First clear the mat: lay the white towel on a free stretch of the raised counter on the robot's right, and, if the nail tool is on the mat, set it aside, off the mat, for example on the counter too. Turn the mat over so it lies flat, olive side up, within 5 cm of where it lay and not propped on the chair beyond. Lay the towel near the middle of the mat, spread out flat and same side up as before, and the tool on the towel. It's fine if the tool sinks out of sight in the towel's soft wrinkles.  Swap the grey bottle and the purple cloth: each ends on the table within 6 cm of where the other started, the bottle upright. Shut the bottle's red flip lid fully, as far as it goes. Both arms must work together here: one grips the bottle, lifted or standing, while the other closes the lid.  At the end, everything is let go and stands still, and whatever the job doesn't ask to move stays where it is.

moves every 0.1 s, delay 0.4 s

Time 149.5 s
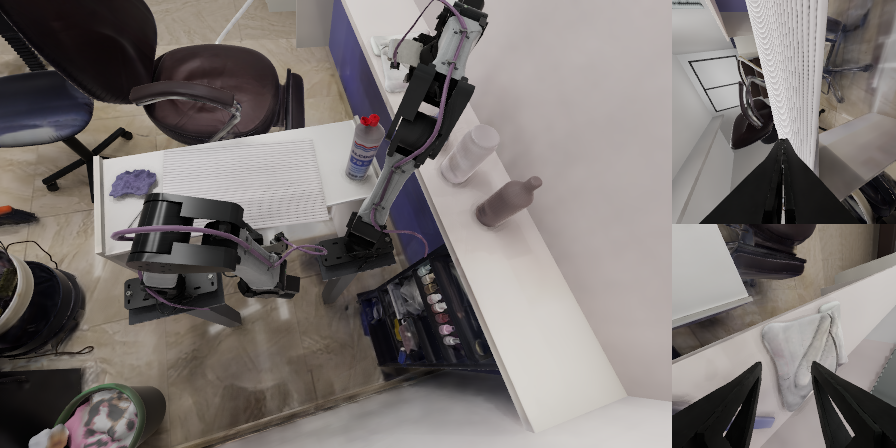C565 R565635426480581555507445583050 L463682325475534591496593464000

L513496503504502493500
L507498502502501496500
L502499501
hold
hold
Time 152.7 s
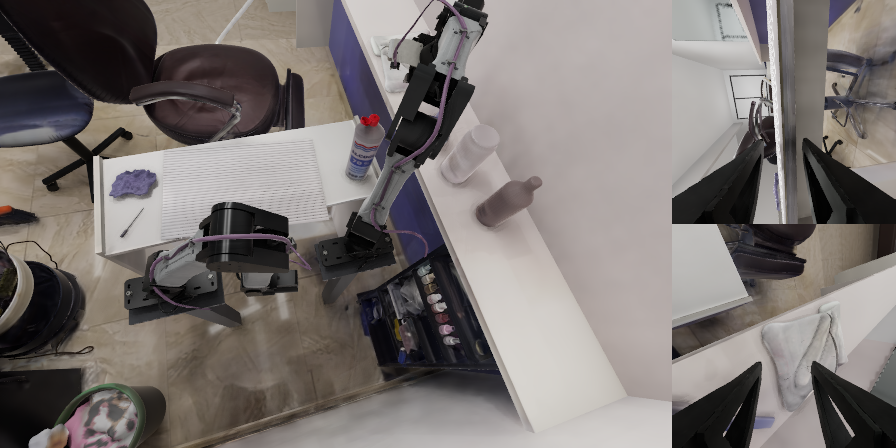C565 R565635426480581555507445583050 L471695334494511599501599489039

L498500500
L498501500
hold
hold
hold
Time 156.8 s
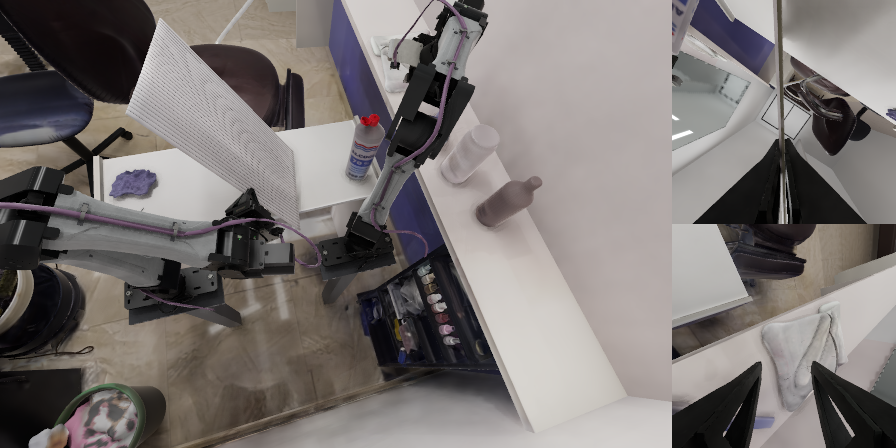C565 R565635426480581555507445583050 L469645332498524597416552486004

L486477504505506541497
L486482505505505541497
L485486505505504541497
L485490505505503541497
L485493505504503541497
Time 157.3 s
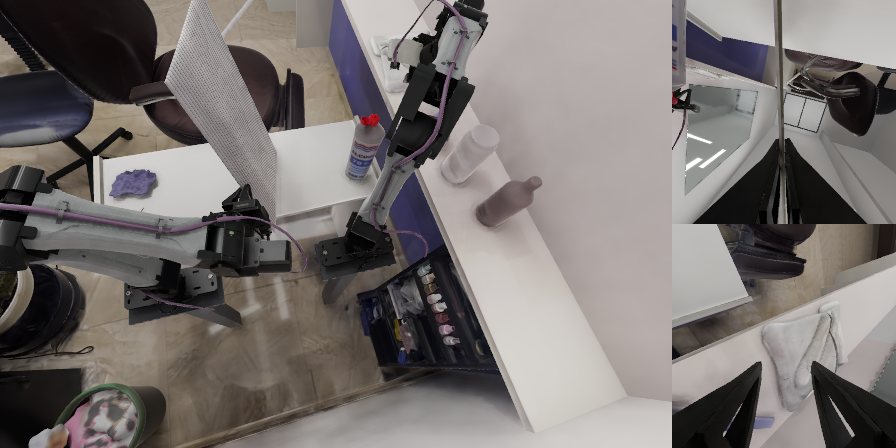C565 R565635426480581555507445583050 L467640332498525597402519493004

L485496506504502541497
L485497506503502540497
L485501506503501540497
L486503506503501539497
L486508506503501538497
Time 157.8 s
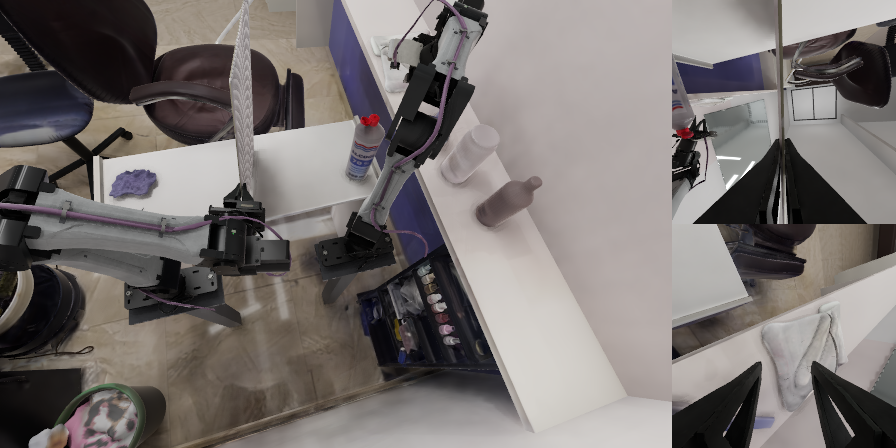C565 R565635426480581555507445583050 L465640333493525596401484498004

L487511506503501537497
L489513506502501535497
L491514506502501534497
L493516506502502532497
L494517506502502532497
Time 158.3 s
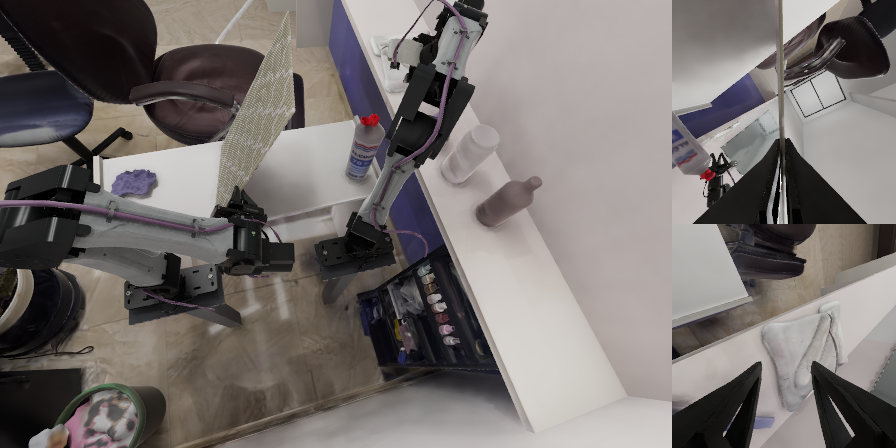C565 R565635426480581555507445583050 L461647334482525595416446499004

R499512505495498499500 L497519506501503531497
R499523511489496499500 L499519507501503530497
R499531515485495498500 L502522507501504527497
R500535512482494497500 L506525508501504526497
R501525502485496497500 L511515508503506518497
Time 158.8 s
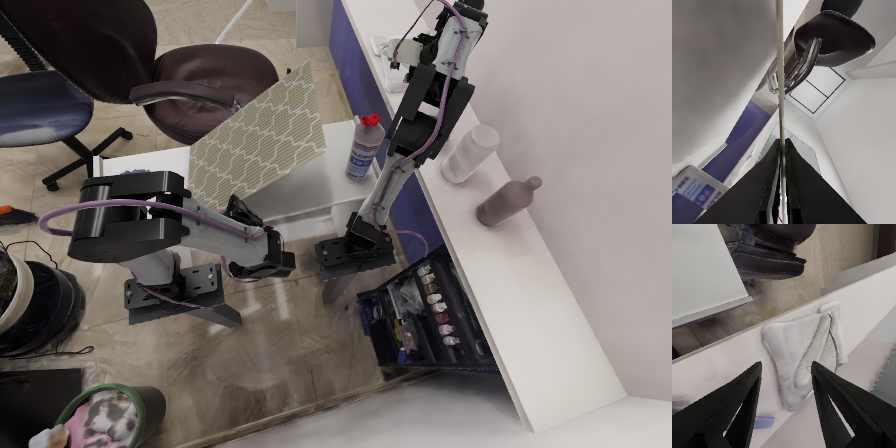C565 R565635426480581555507445584050 L458661335468522592444417500004

R502519497488497496500 L513517508503507516497
R502515494490498496500 L512518508502506515497
R502514496491497497500 L510522508502505517497
R501512496493498497500 L509513508502506512497
R501511495495498497500 L509509507502506509497
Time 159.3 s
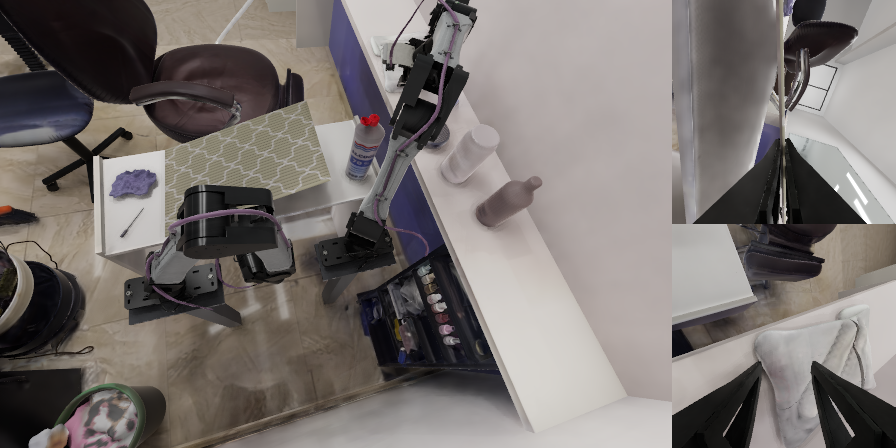C565 R565647433476589540502459591050 L455674336458516589470405503004

R501508493496499497500 L510507507501506508497
R501508493497499498500 L509510507500505509497
R502507494497499498500 L509509507500505508497
R502506495498499498500 L508506507500505506497
R502504496 L508506506501505505497
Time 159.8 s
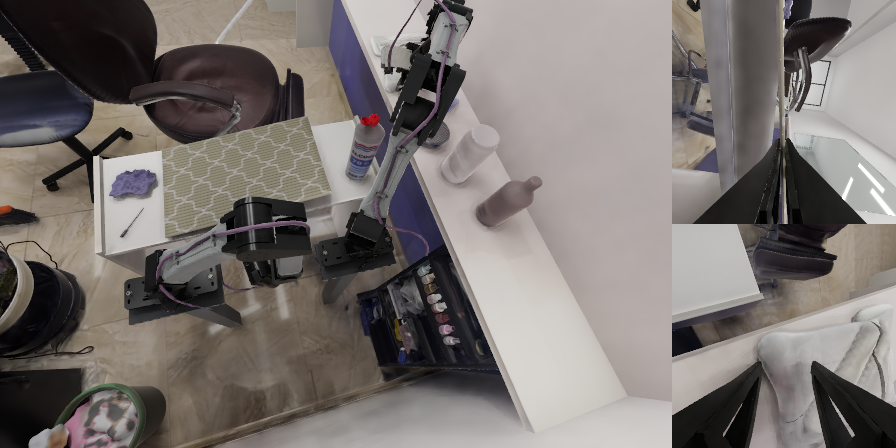C565 R565651434476591535500464593050 L456684336455510589486401503004

R502505496 L508506506501505505497
R502504496 L508506506500505505497
R502504496 L508505506500505504497
R502505496 L507503506500505503497
R502505496 L507501505500505502497
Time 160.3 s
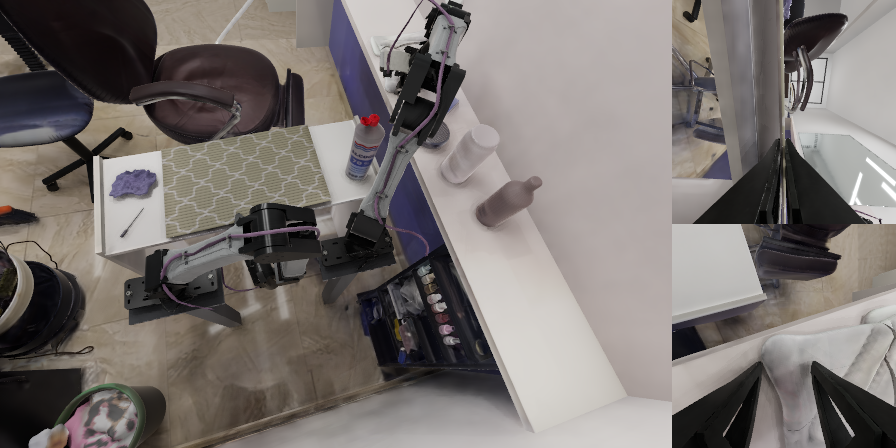C565 R565653433476591534500465594050 L457689337454507588494400504004

R502505496 L507501506500506502497
R502505496498500498500 L507501506500506502497
R502505496498500498500 L507501506500506502497
R502505495498500498500 L507501506500506503497
R502505496498500498500 L507501506500506502497
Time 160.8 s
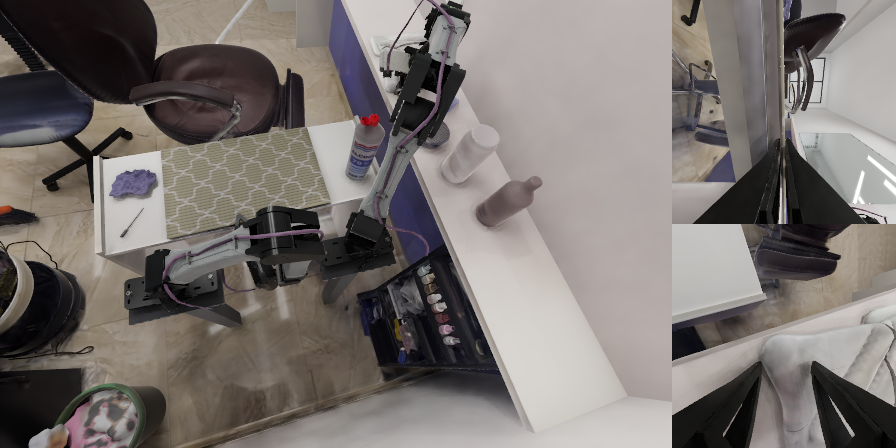C565 R565653433476591534500465594050 L457690337453506588496400504004

R502504496498500498500 L507501505499505502497
R501504496497500499500 L507502505499505501497
R501504496 L507502505499505501497
R501504496 L507502505499505501497
R502504497 L507502505499505501497
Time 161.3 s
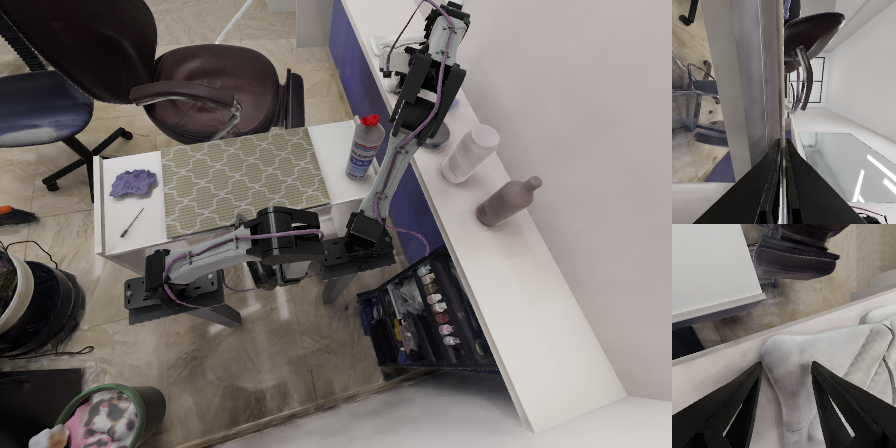C565 R565653433476591535500464593050 L457690337453505588496400504004

R502504497 L507502505499505501497
R502504497 L507502505499505501497
R502504497 L507502505500505501497
R502504497 L507502505500505501497
R502504497 L507502505500505501497
R502504497 L507502505499505501497
R502504497 L507502505499505501497
R502504497 L507502505499505501497
R502503497498500499460 L507498505497506500514
R502504497498500499460 L507495505494506499511
R500501499499500500468 L514496491491507492509
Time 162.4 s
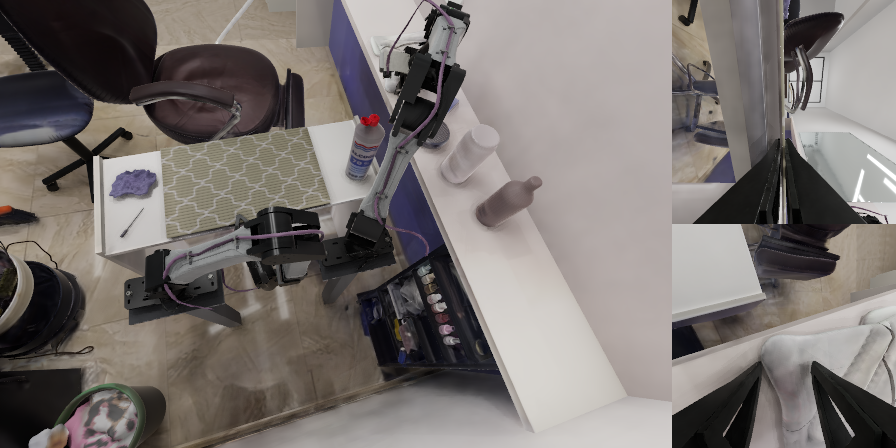C565 R564653433476591535499464593050 L457690337453505588497400504004

R499499502500500501489 L521500477489507487500
R499499502500501501491 L524499476491508490500
R500499503501501501492 L520497484494508496500
R500498503501501501492 L510496495497505501500
R500499502 L504495498498503503500
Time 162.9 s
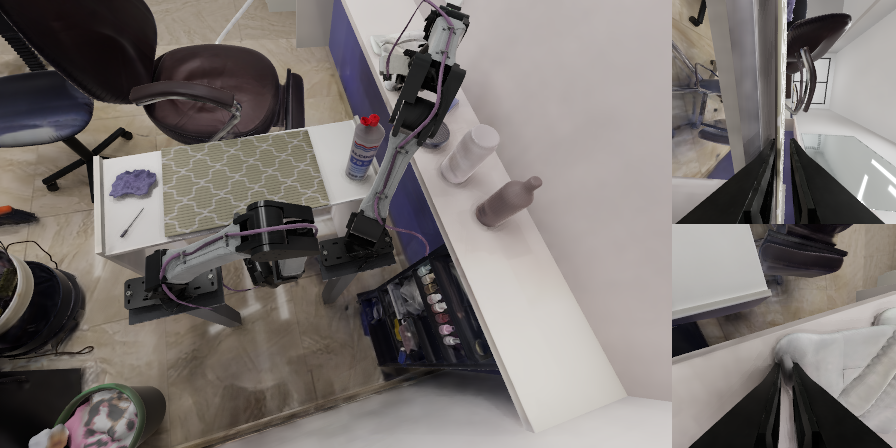C565 R565654432479592532497467594010 L456689335454514587488401510014

R500499502 L504494498498502502500
L504493498
L504493499
L503493499
L502494499499501503500
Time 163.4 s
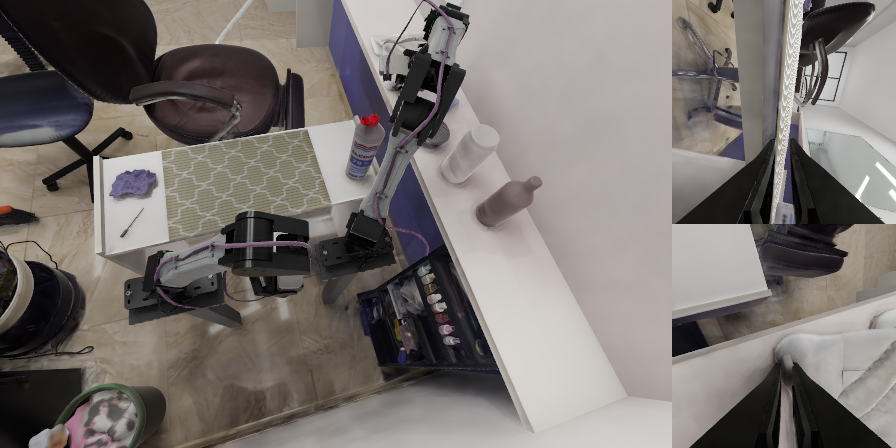C565 R565654432478592532497467594010 L461690331461520590484402515014

L501494499499502504500
L501494499499502505500
L502494499499502505500
L502494499499501505500
L501494499499501505500
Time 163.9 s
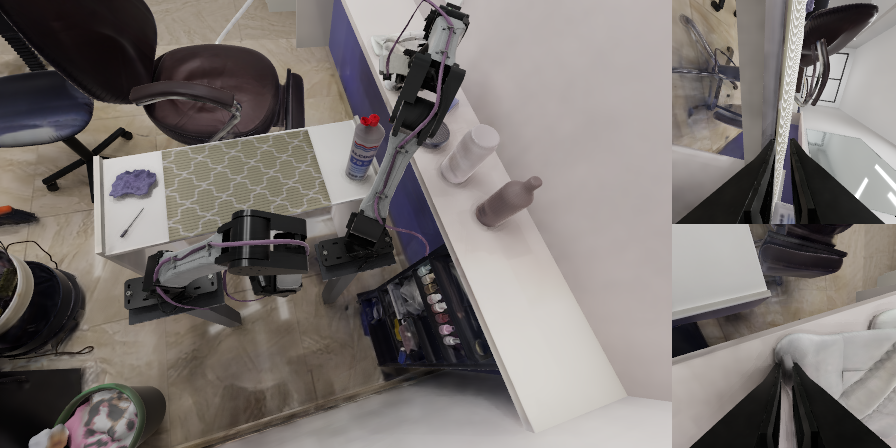C565 R565654432478592532498467594009 L461690331461521590482403515014

L501494499499501505500
L501494499499501505500
L501494499499501505500
L501494499499501505500
R499492503504501500492 L501479499502503500500
R499485505508502501492 L500464499504504496500
R498478507512503501492 L500451499506505492500
R499478505511502500492 L498460501506505495500
R498467507516502500492 L496455502508504491500
R498456510520503500492 L497447503509503485500
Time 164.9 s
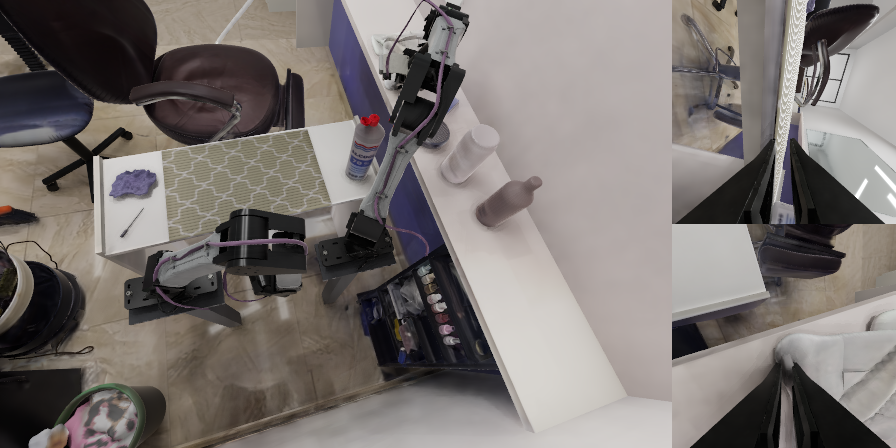C565 R564654433477591534499465594009 L462687331462523590477404515014

R498445513525504500492 L496442504510501479500
R499437516528505500492 L495444504509498478500
R500434517530505500492 L494457506507493481500
R501436517530504500493 L493467507505489483500
R502449513524503499493 L497478507504492489500
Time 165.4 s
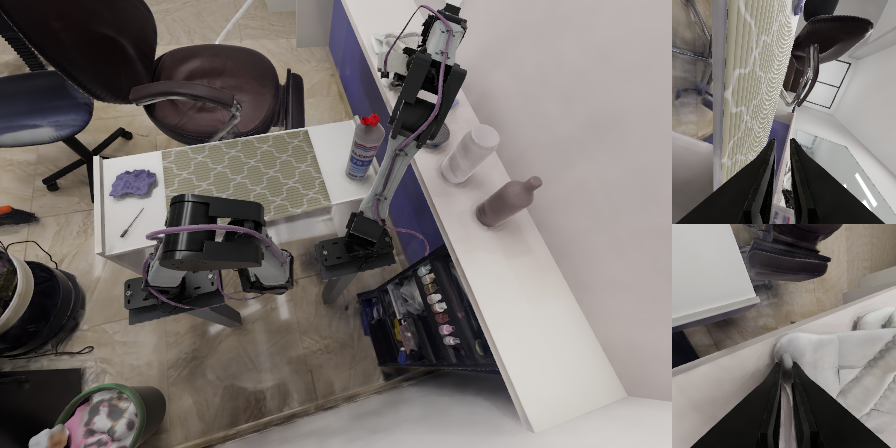C565 R563651435476586544504455589009 L458668330465526590459410510014

R503460509518501498493 L500486506504496494500
R503469505512500498493 L502492504505500498500
R503473501510500497493 L504493505505501499500
R503475500509499497493 L506493505505502499500
R502475499509499497493 L506494506505503499500
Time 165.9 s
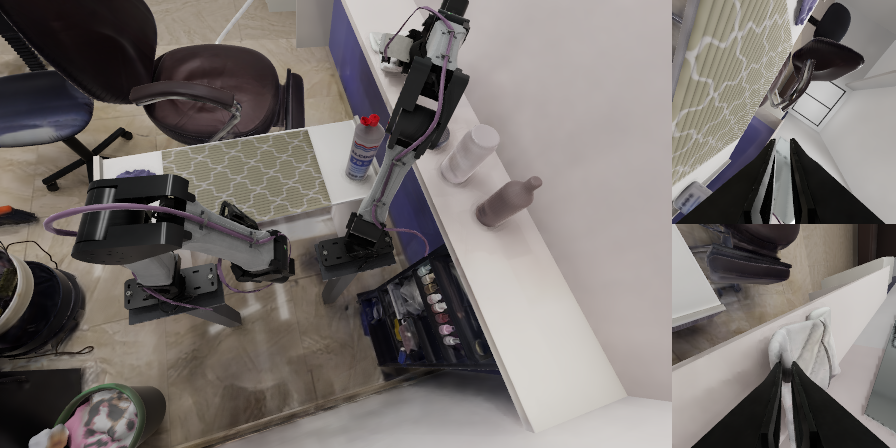C565 R562638440477573564510436576009 L455658330460532586440420503014

R502477499507499497493 L506495505505503499500
R501483498505499497493 L505496505504503500500
R501492499503499498493 L505497503503503500500
L503498502
R500502500 L502499501
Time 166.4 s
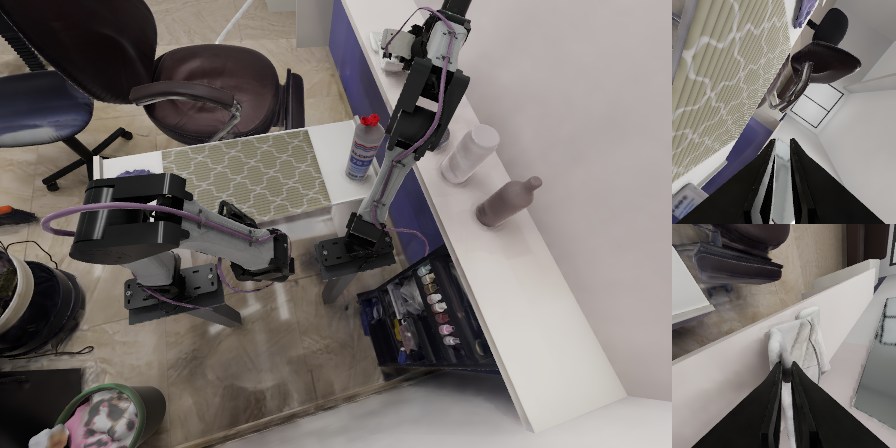C565 R562634441478569569510432572008 L455657330460531586439421501014

R500503500
R499502500
R499502500
R499502500
R499502500
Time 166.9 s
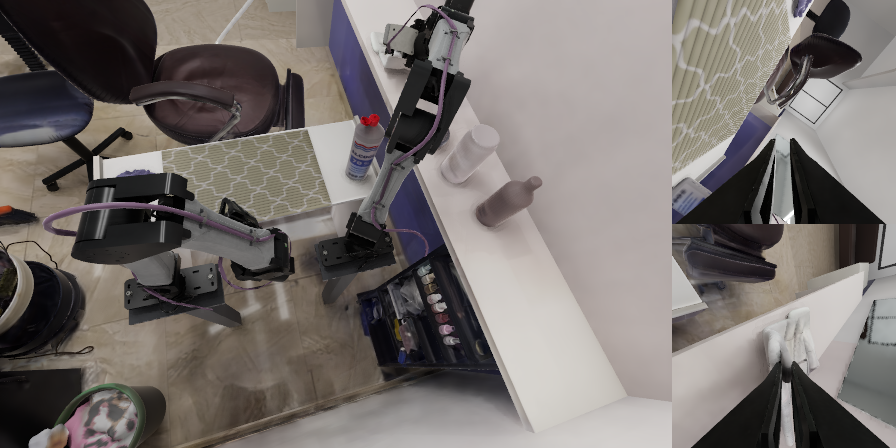C565 R563631441478567571509429570009 L456656331462529588439420500014

R499502500
R499502500
R500502500
R497487504505502502493 L499497501499495496508
R495473509511504504493 L498494503498491491508
R493463511514505505493 L497492504497488488505
R492450514518506506493 L494490503497487486500
R491442516521506506493 L492489502497486486500
R490446515520506507493 L491490501497487487500
R489446515521506507493 L491491501497486486500
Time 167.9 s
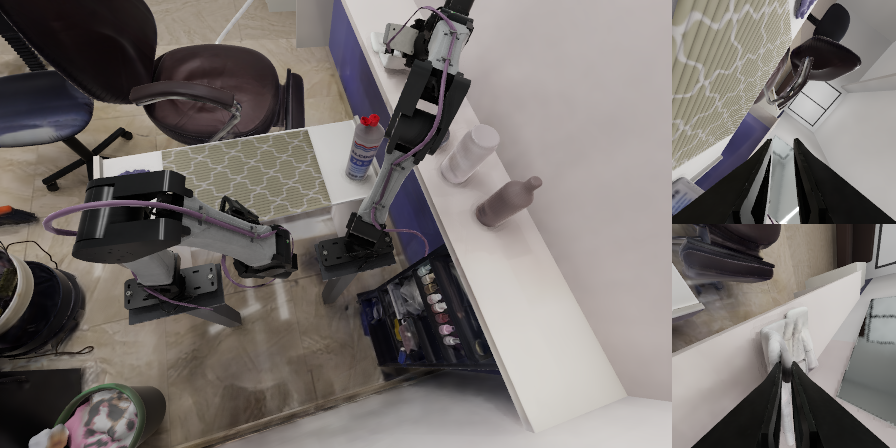C565 R563629442479564574512427567009 L457655333459532586435424497021

R488446515521506508493 L490491500497485485500
R489448514520506507493 L491492500497486485500
R487445513521507507493 L491492500497485484500
R486442511523508507493 L490493499497485483500
R487445508521508507493 L491494499498486484500
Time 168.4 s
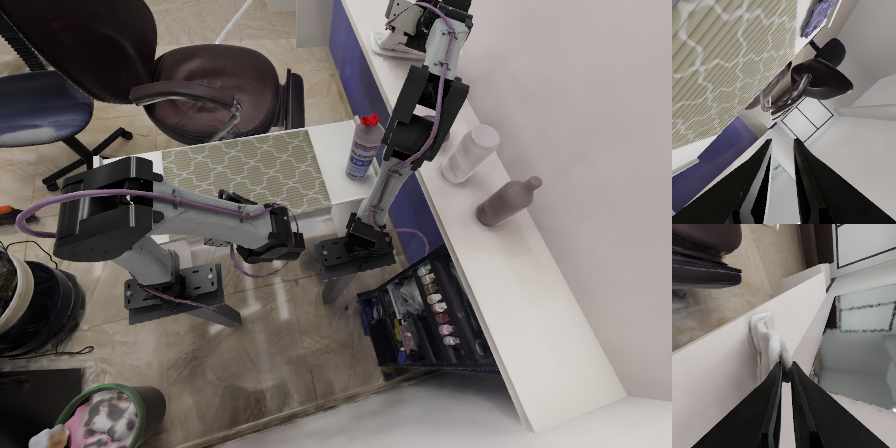C565 R560613447482545587521415549009 L454651335452541578425436488022

R484443505518508508493 L491495498498487485500
R482441502515508510493 L492495498498487485500
R479439499513508511493 L492495499499486484500
R483443498512507509493 L494496499499489486500
R482443493512507510493 L494497498499489486500
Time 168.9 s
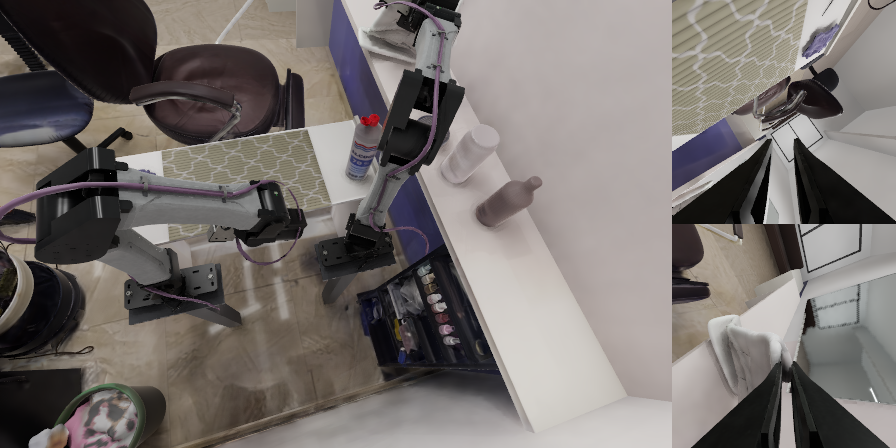C565 R554600451484527595530410531009 L451648336448551569418448476022

R479446490511508511493 L494497497499488486500
R474446488511508512493 L494496498500487484500
R478451489510507511493 L496497498500489486500
R478456485508507511493 L495497498500489486500
R477460482506508511493 L495498498500488485500
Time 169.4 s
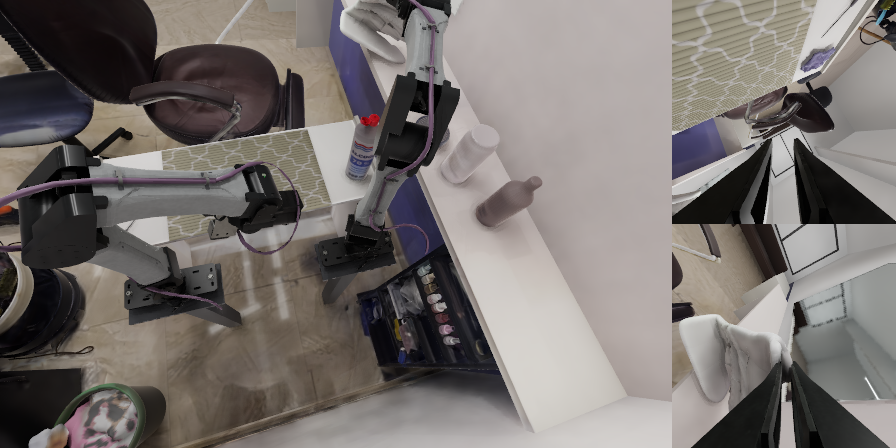C565 R545588451487518597541412522009 L448647336446559560416459465022

R471463480505509511493 L494497498500486484500
R476465482505507509493 L496497498501489486500
R478470479504507509493 L497498497501488486500
R479476477502508508493 L495499496501487485500
R474479474500509508493 L494498497501485484500
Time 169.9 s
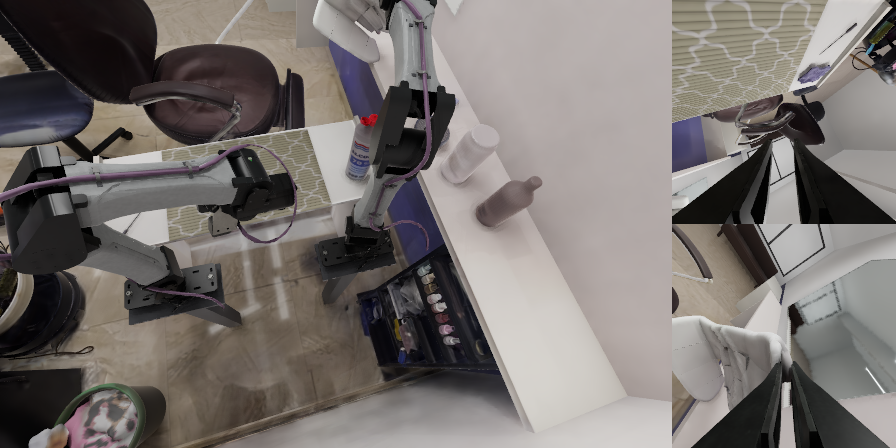C565 R531579447489514598551416518009 L445646336446566553417469454022

R478480478501507507493 L496498497501488486500
R479482477501507508493 L497498497501488486500
R480484476501508508493 L497499496500487486500
R476484473500509509493 L495499496501485484500
R480483477502507508493 L497499496501488486500
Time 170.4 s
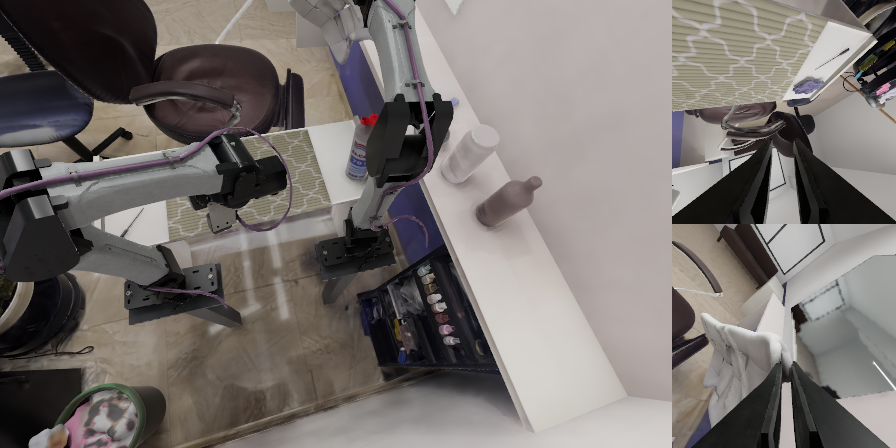C565 R516577440490517598556420520009 L441646336447572545421478442022

R482485477501508508493 L496500495501487486500
R482485476501509509493 L495501495501486487500
R478486472500509509493 L493502495502484486500
R482483476502507509493 L496501496502487488500
R489485473500509510493 L494502495502486488500
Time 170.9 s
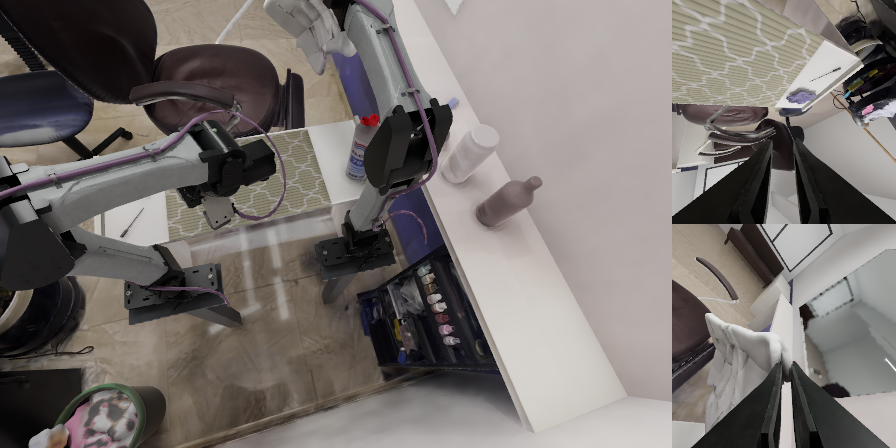C565 R503578432491523597560423523009 L438646334449578537428485432022

R492488469498510511493 L492503495502484487500
R491490465497510512493 L490504494502482487500
R491494460494509515493 L488506493503480487500
R498499458490510517493 L487508492503479487500
R505498466491510515493 L490508493502482489500
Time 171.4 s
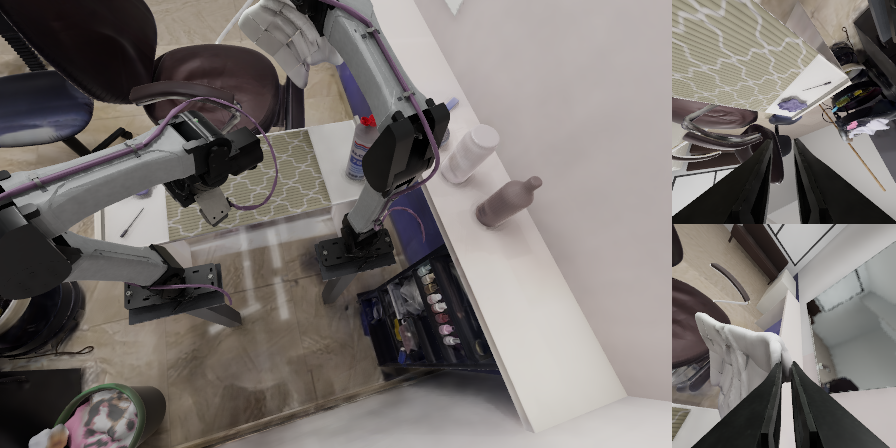C565 R493581423494529595564428526009 L433646333451582528440491420022

R508502464490510515493 L491508494503482489500
R510507462488509515493 L492508495504481489500
R509507463489508514493 L492508495504482489500
R511507462488508516493 L492508496505480489500
R512508460487508517493 L491509497506479489500
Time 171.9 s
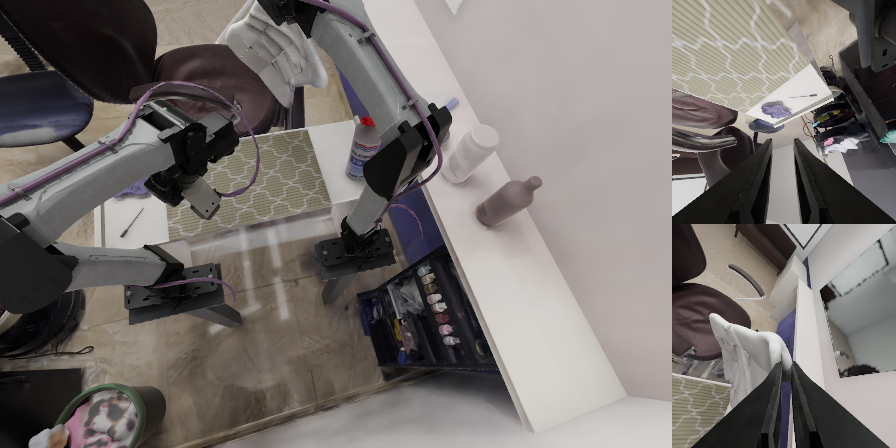C565 R486584409494542591574441532009 L426647330453587517459496409022

R510506466489507515493 L493508499506482490500
R510503474487504517493 L492509499507480490500
R510501482486502520493 L491509500507477490500
R510499486484499523493 L488511499508474489500
R512498488483499524493 L487511499508473490500
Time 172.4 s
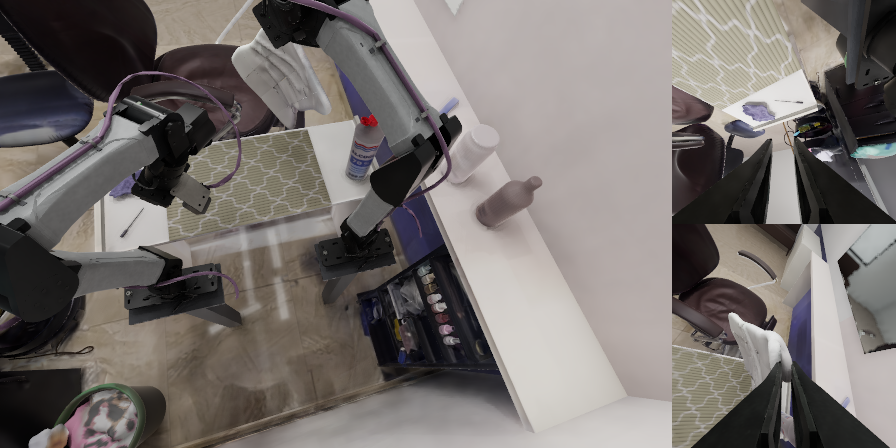C565 R489591395492557582583459537009 L419649327456590506483499401022

R511496487483497525493 L487511500509473490500
R508496487483495525493 L487510501510473490500
R507497487483494525493 L487511502511472491500
R505496486483493525493 L487511502511473492500
R499494487488493519493 L487512503511473492500
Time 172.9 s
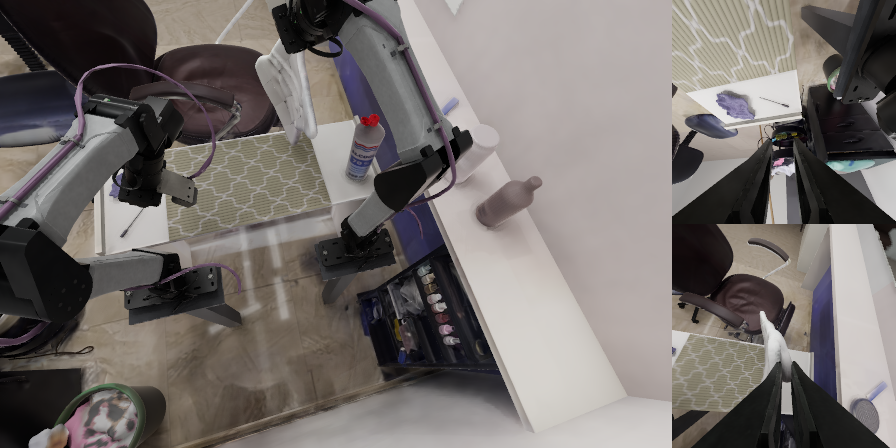C565 R495593390480570568591487540009 L412652324462593496515502401022

R493492489494493513493 L486512504511473493500
R489493493498494507493 L484512505512472493500
R491493496500495504493 L484513506512473493500
R494493499501497503493 L483515506512473494500
R496493500502498502493 L482516507512473494500
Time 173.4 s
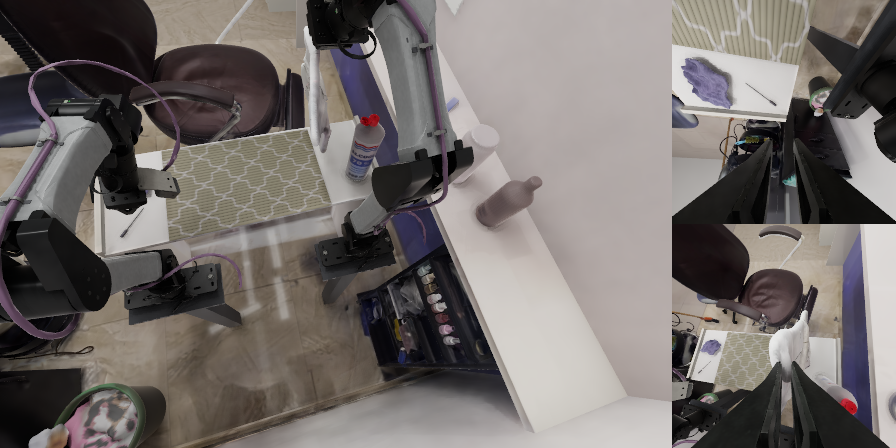C565 R501594388462575554590517540009 L404655320471595489549505413022

R497495502 L481518507512473494500
R498497502 L480520508513473494500
R499498503 L480528509515474493500
R499499503 L481533512516476493500
R499500503 L485528514514483495500
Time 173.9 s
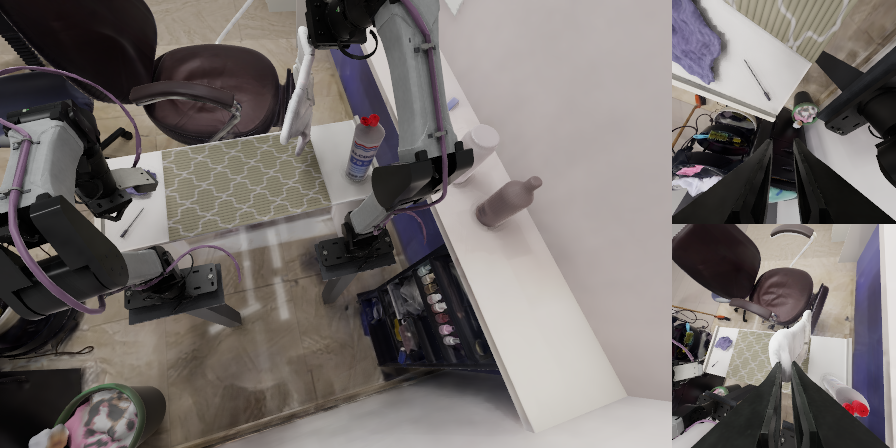C565 R499593386457574551588521543009 L396660317482597486577505437022

R500501503 L488525520514490497500
R500500503 L489522521513494498500
R500500502 L491522519512495499500
L491520517511496499500
L492516517510497500500
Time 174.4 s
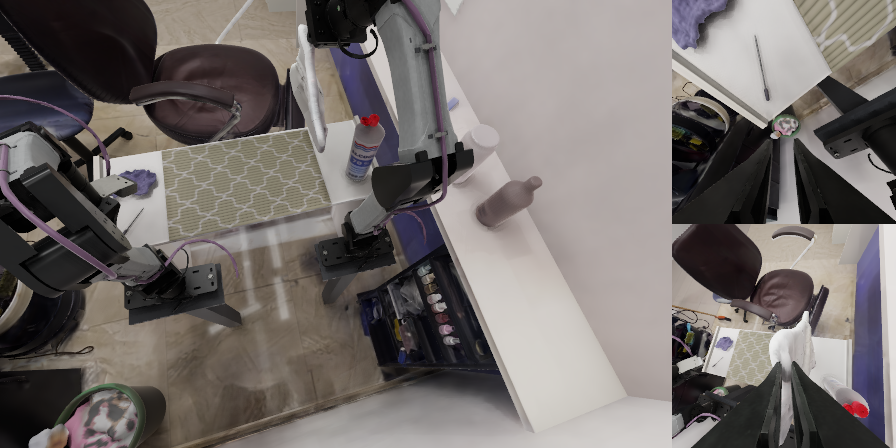C565 R499592386457574552588521543009 L390670316494599489592501460022

L492513516510498500500
L493512515509499500500
L494511514508499500500
L494511513508499500500
L494511513508499500500
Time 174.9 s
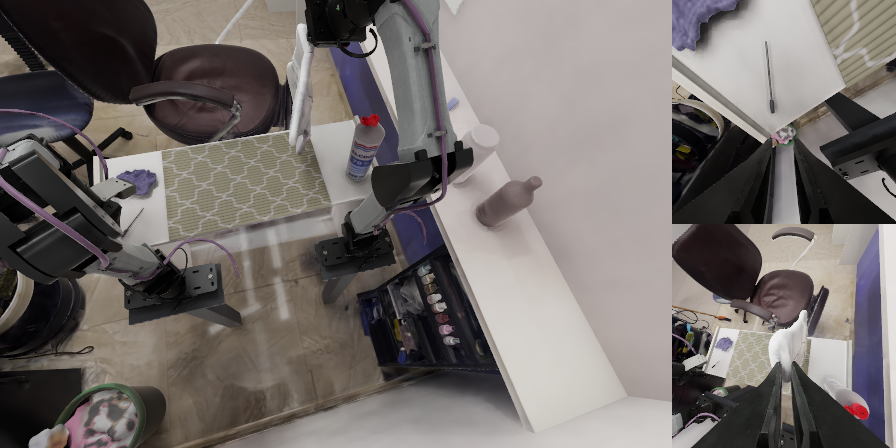C565 R499592387456573552588521544009 L389677317497600494594500465022

L495509512508499500500
L496506512507499501500
L497503511507499501500
L498502511507499501500
L498502510506499501500
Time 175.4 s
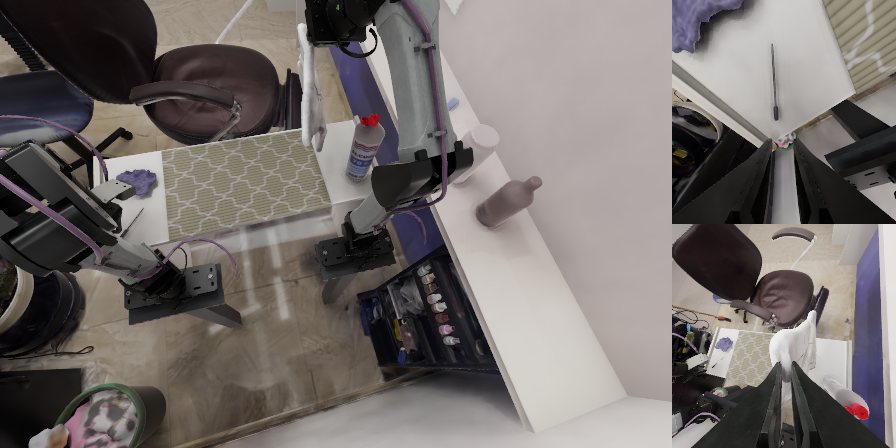C565 R499592387456573552588521544009 L387680318499600495594500466022

L498502510506499501500
L498501509505499501500
L498500507504499500500
L499500504
hold
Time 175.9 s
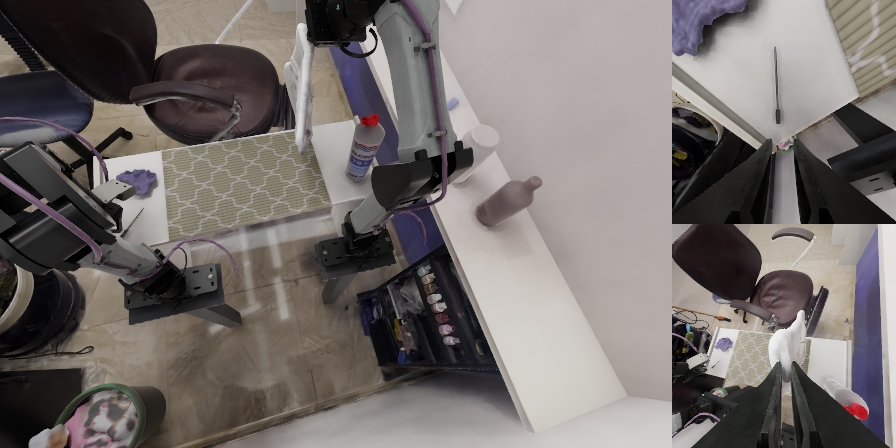C565 R499592387457573552588521543009 L387681319498600498594501466022

hold
hold
hold
hold
hold
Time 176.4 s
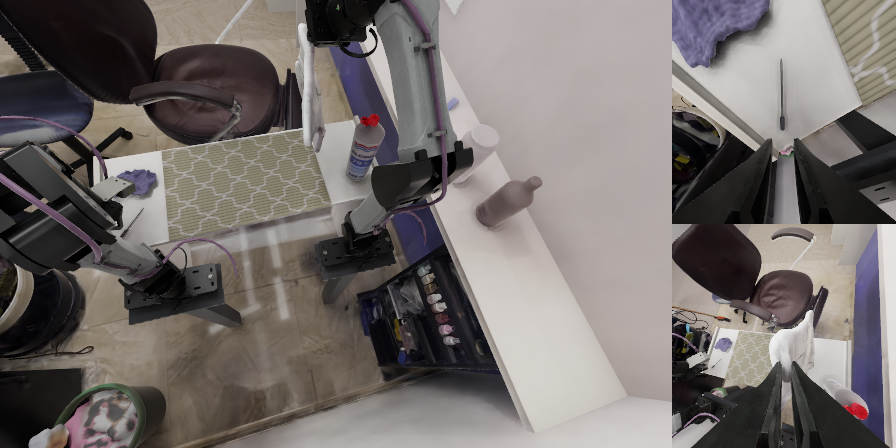C565 R499592387457573552588521543009 L387681321498600502594502466022

hold
hold
hold
hold
hold
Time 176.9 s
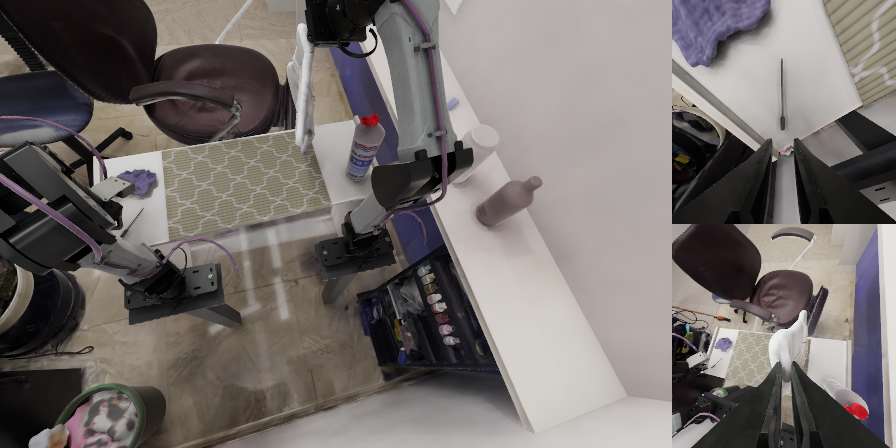C565 R499592387457573552588521543009 L387681321498600502594502467022

hold
hold
hold
hold
hold
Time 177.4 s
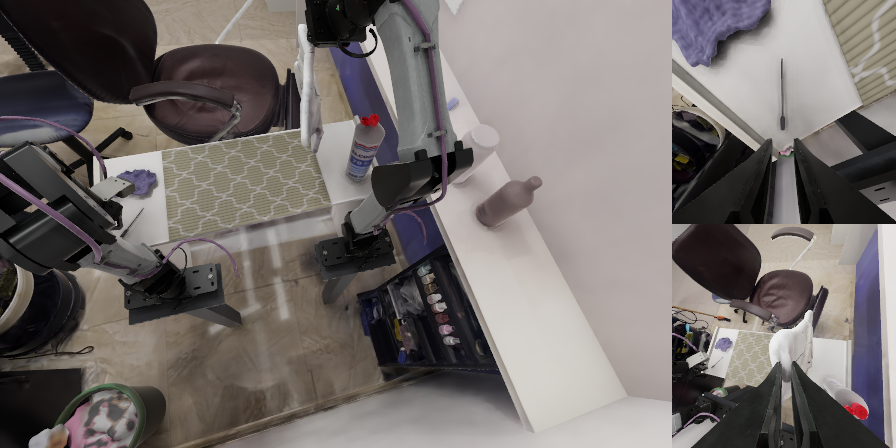C565 R499592387457573552588521543009 L387681321498600502594502467022

hold
hold
hold
hold
hold
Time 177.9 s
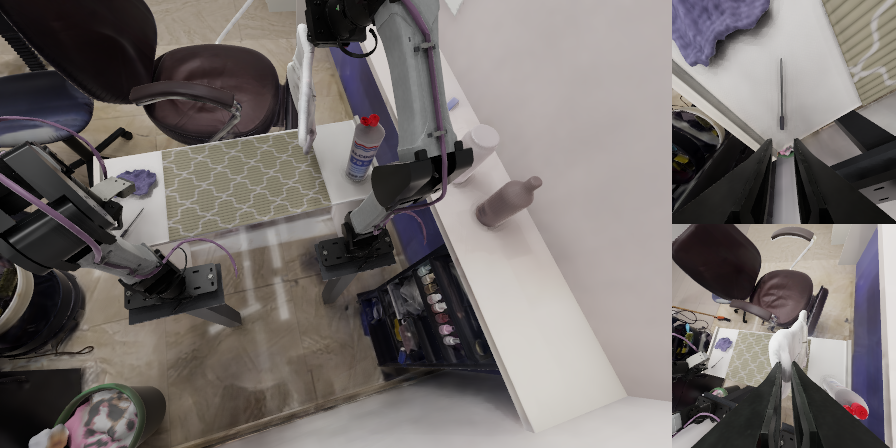C565 R499592387457573552588521543009 L387681321498600502594502467022

hold
hold
hold
hold
hold
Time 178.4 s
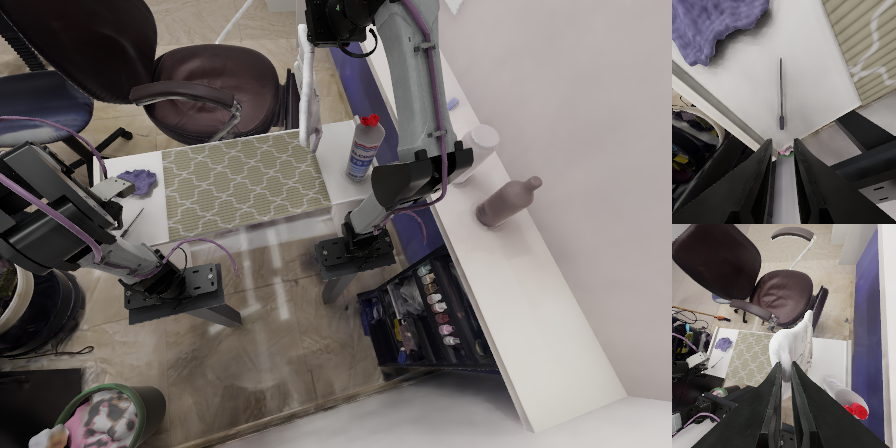C565 R499592387457573552588521543009 L387681321498600501594502467022

hold
hold
hold
hold
hold
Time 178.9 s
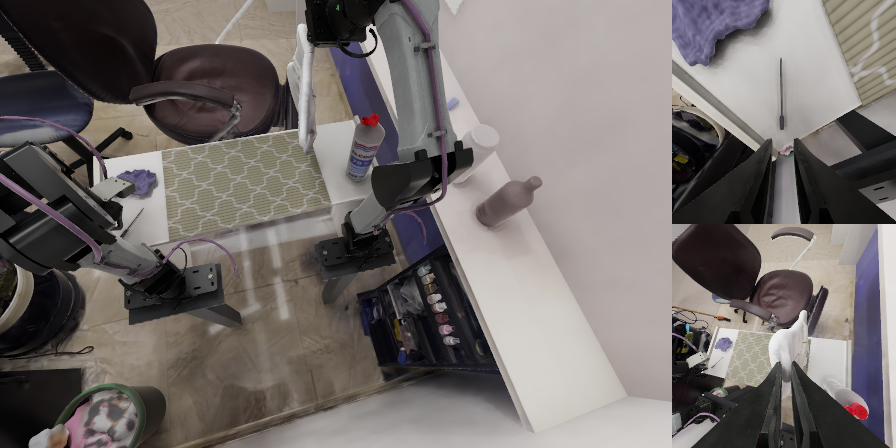C565 R499592387457573552588521543009 L387681321498600501594502467022

hold
hold
hold
hold
hold
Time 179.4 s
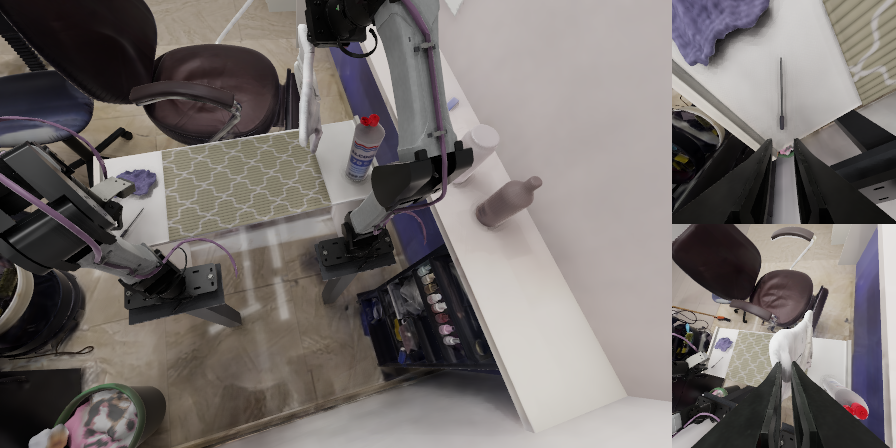C565 R499592387457573552588521543009 L387681321498600501594502467022

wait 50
R499515499494498500493
R498530497488497501493
R498536496485496501493
R490537496485496501493
R483536496487496501493
R481533498488496500493
R472529500490498500493
R466525503492500500493
R464527504492501499493
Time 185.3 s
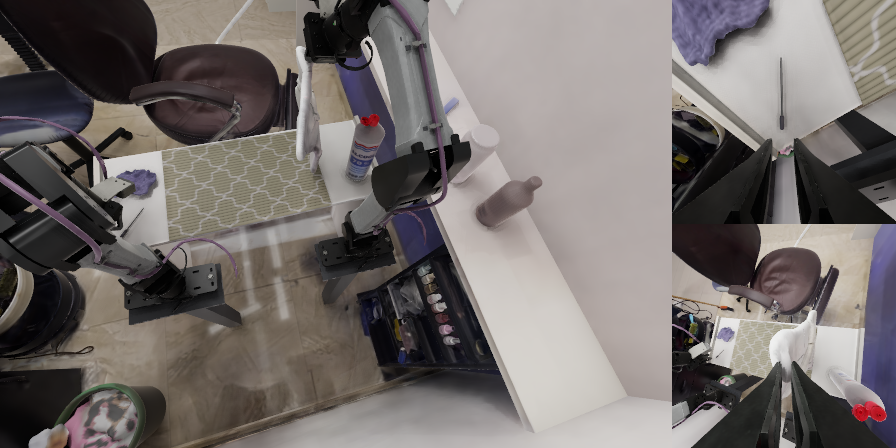C565 R498604385456581539586527542009 L387681321498600501594502467022

R465529507492503498493
R466531509492505497493
R468531508493505496493
R468533507493505495493
R468533507492505495493
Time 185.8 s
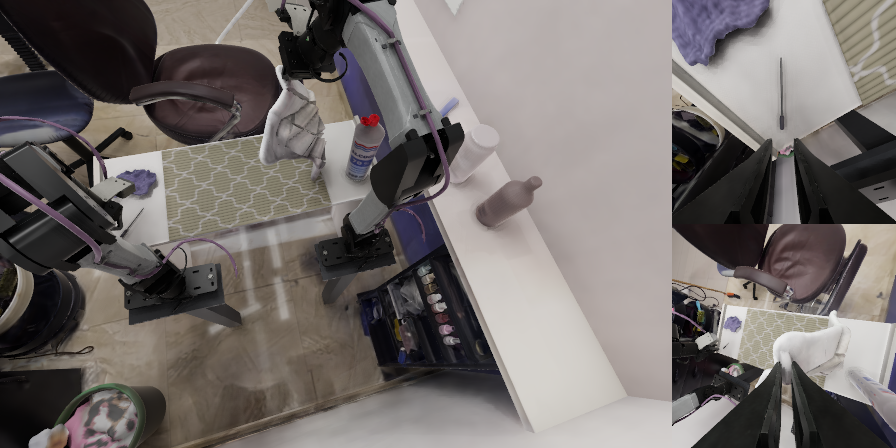C565 R484613382452583528583532545009 L387681321498600501594502467022

R469533506492505495493
R470535505492506494493
R470535504494506493493
R472533503495506493493
R472535503495506492493
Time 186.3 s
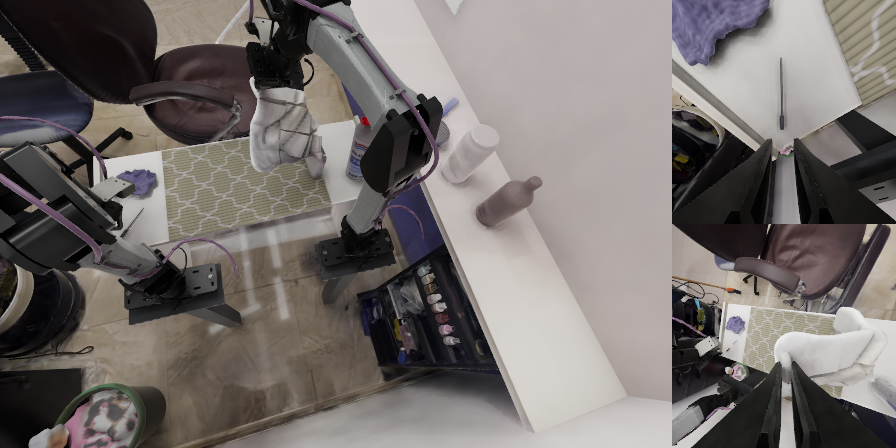C565 R469622383454586522584534543009 L387681321498600501594502467022

R472536504495506491493
R473535505496506491493
R473535504496506491493
R474535504497507491493
R475533504497506491493
